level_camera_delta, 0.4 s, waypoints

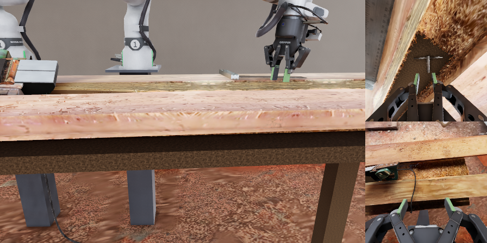R -868 -264 906, -1 88 -48, -100 -2 -2, 85. L 295 108 779, -10 99 -5, 60 2 -80, 32. Camera 217, 0 30 95, 100 0 0

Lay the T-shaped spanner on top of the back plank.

L493596484494498504501
